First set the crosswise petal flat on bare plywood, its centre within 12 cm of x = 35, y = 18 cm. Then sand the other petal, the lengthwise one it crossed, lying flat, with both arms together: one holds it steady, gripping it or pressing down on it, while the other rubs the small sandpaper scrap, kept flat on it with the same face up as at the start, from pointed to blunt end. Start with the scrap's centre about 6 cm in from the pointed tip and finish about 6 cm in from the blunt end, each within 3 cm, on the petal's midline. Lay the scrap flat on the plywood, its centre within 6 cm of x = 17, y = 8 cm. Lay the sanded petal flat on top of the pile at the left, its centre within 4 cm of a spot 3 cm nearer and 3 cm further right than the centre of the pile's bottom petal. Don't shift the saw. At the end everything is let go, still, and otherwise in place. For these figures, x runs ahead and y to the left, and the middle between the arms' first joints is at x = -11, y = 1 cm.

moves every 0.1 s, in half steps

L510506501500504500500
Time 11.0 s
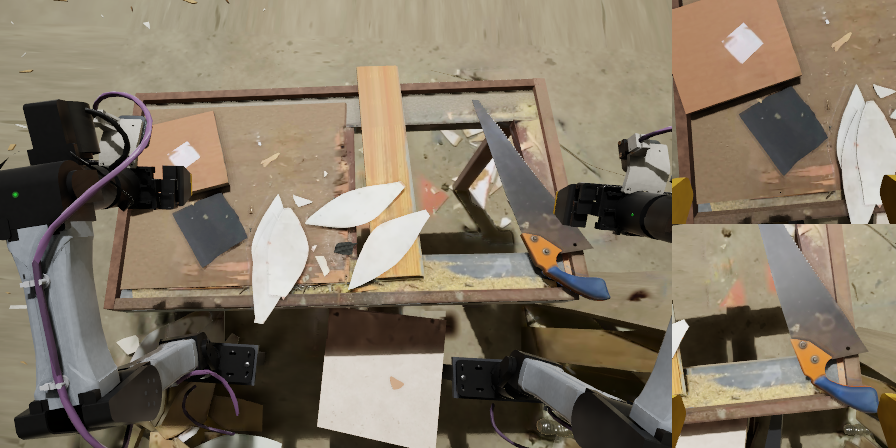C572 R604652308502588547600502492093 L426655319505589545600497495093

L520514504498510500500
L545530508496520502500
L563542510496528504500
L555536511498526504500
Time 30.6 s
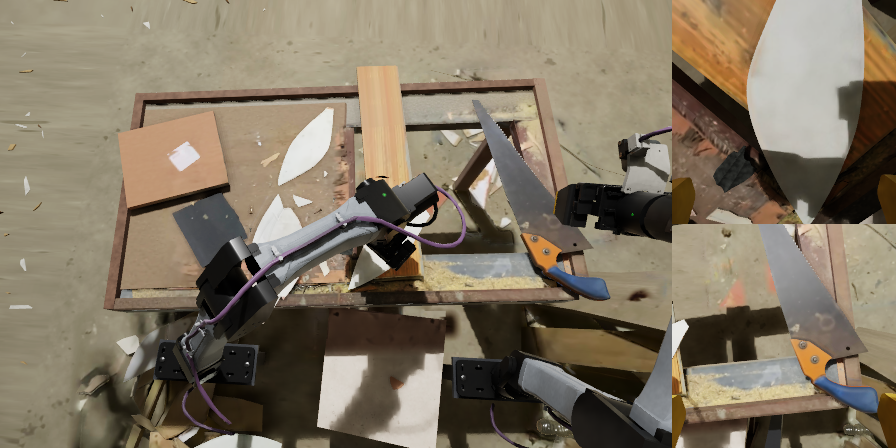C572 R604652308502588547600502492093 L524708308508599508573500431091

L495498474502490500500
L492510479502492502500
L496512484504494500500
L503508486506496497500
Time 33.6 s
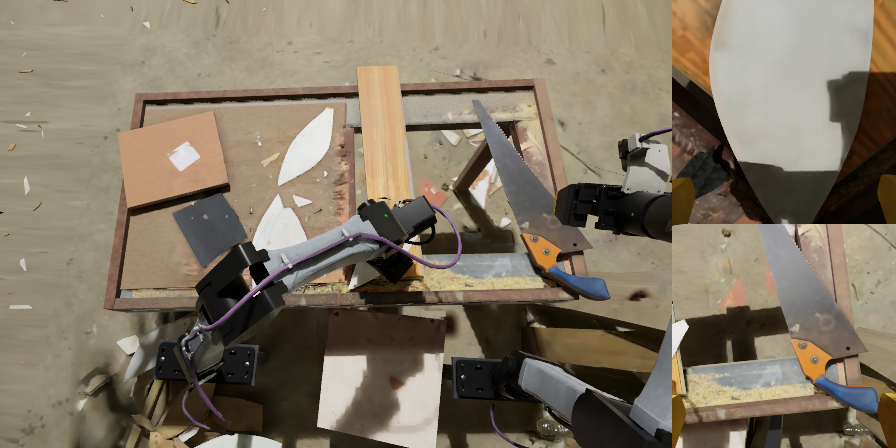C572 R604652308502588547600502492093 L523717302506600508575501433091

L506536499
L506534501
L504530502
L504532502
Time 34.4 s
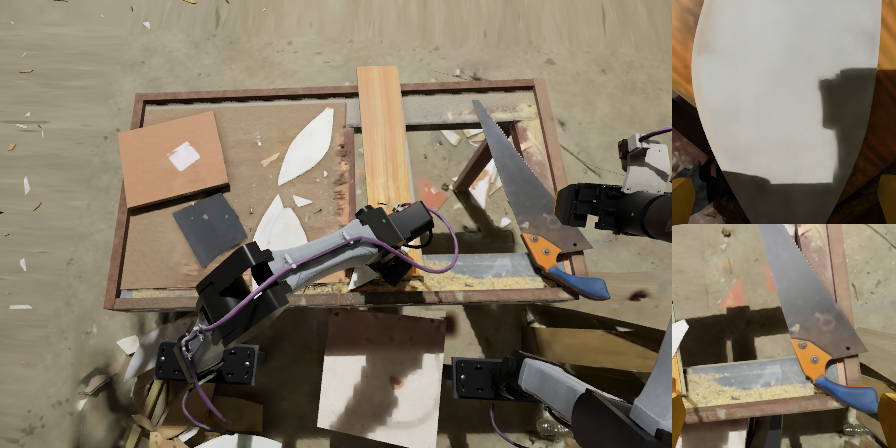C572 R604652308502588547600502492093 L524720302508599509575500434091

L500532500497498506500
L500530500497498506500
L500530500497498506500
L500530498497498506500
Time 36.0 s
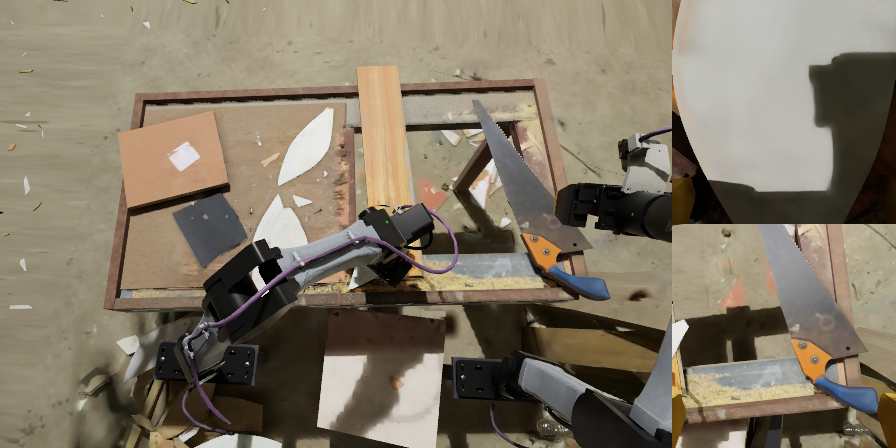C572 R604652308502588547600502492093 L524724302506599508575501434091

L500502500500500500495
L498502500500500500490
L496502502500498500490
L494502503500498502490
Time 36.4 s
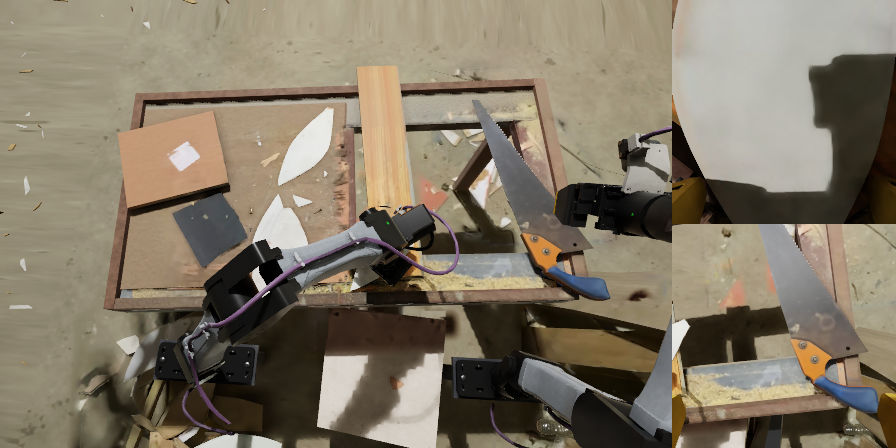C572 R604652308502588547600502492093 L525724302507599508575500434079

L494502501500498502490
L494502501500500502495
L494502501500500502495
L494502501500500502495
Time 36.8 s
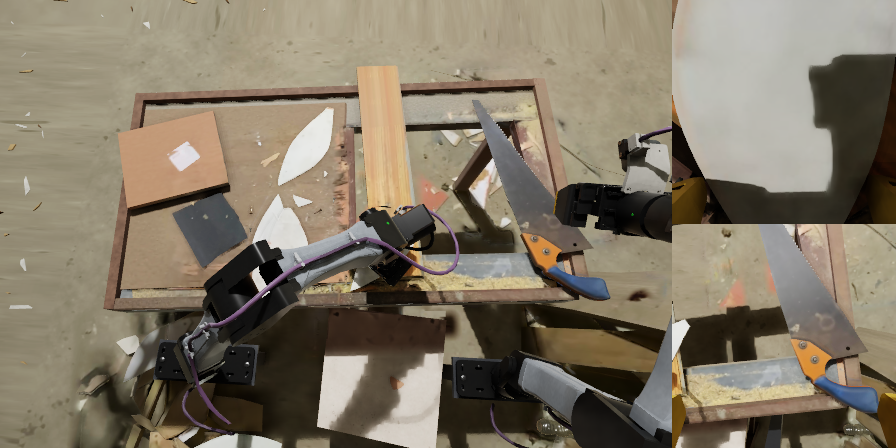C572 R604652308502588547600502492093 L525724302507599508575500434078

L494502499500500502505
L494502499
L494502499
L496502498
L496502498
L496502498
L496502500
L496502500
L496502500
L496502500
L496502500
L496502500
L496490500502500500500
L496478500504500496500
L498452500505492493500
L500428502507484489500
L504420504505470489500
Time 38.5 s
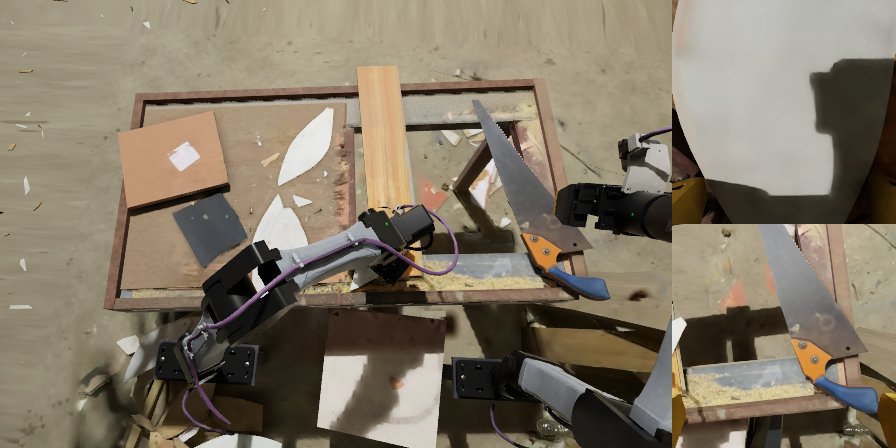C572 R604652308502588547600502492093 L524724303506599510576502435078

L509412505501458490500
L521410512499450488500
L534410521501446486500
L538430522499446486500
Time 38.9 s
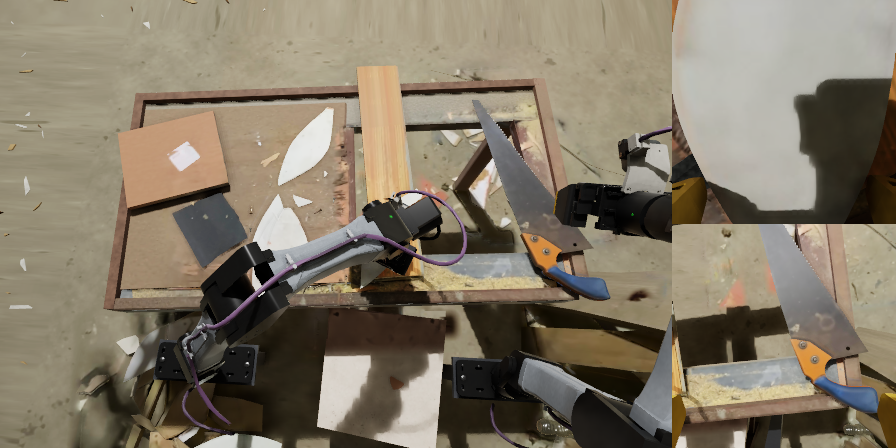C572 R604652308502588547600502492093 L526715306506599515590501456078

L532458521493444493500
L528476519490444497500
L528478521490444497500
L526476522491442495500
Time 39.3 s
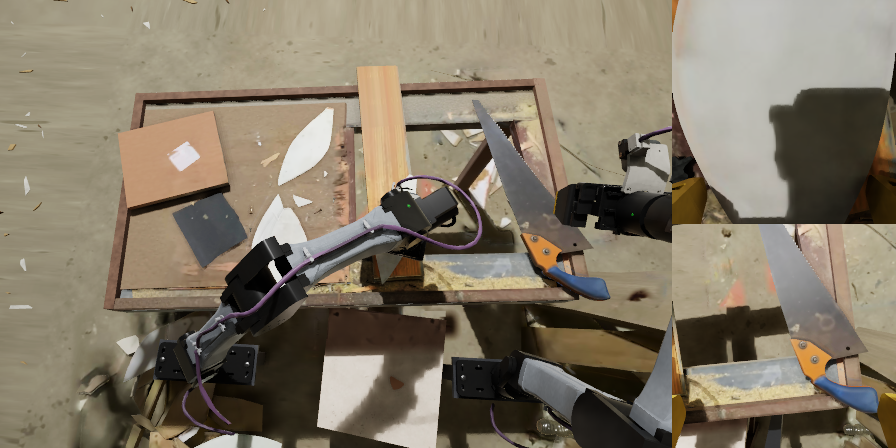C572 R604652308502588547600502492093 L532715310503599514598500479078

L522476520491442495500
L512486515491442495500
L505496510492442497500
L498504502492454497500
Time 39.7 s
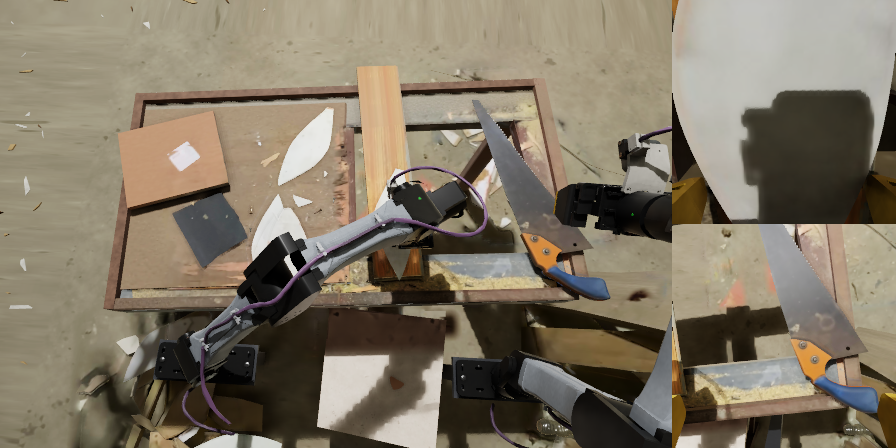C572 R604652308502588547600502492093 L534717313500599513600500502078

L500504502493470495500
L502500502495482494500
L502500502497488494500
L504502502497490494500
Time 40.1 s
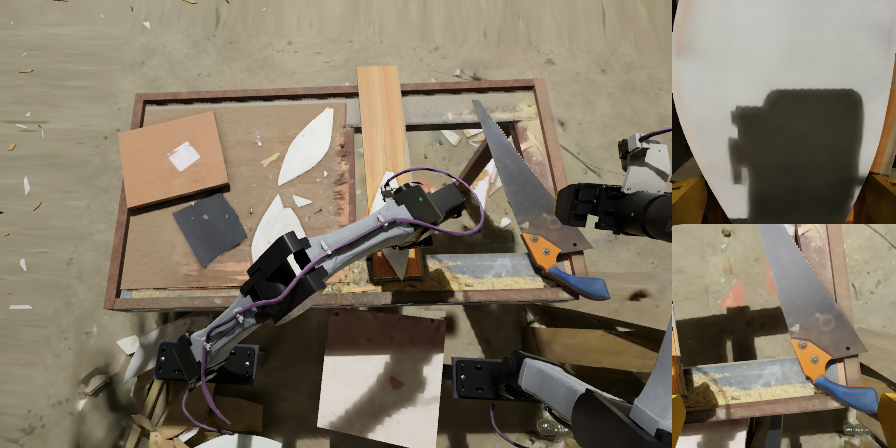C572 R604652308502588547600502492093 L533721312497599512599502514078

L506504501497494492500
L511502505497496492500
L511498505499496492500
L513496505499496490500
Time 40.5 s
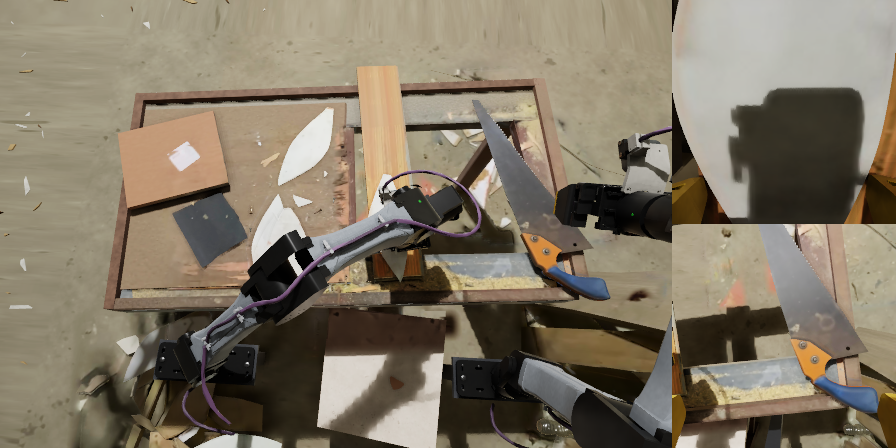C572 R604652308502588547600502492093 L533723312496599511599502515078

L513498505499496490500
L511498505497496492500
L508498503497496492500
L508496503497496492500
L508496503497496492500
L508498503497496492500
L508498503497496492500
L508498503497498492500
L508498501497498492500
L508498501497498492500
L508498501497498492500
